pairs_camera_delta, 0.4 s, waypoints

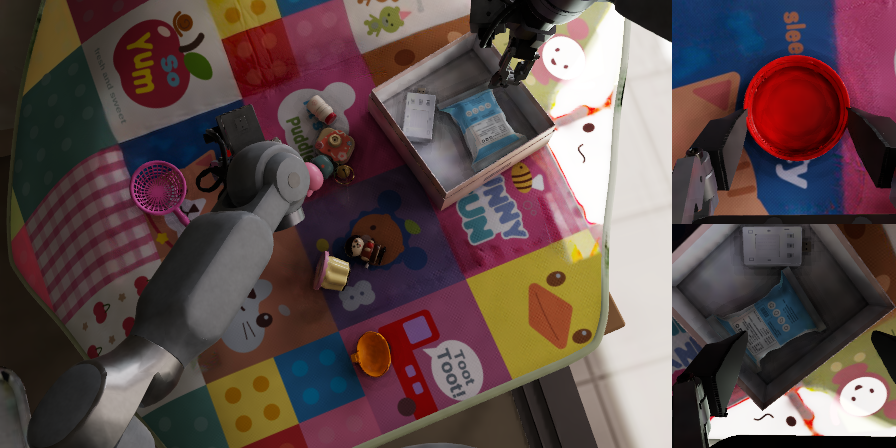R 217 -226 1229, -22 23 95, 12 -96 26, 81. L -139 -104 1353, -19 -19 96, 93 -36 11, 64. Camera 1280, 0 -29 -96

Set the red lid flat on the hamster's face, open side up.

R: position x=+0 y=+0 z=+0 rotation rx=+0.0 ry=+0.1 rz=-0.1 grip=+1 | L: position x=+1 y=+1 z=-23 rotation rx=+0.0 ry=+0.1 rz=+0.1 grip=-18
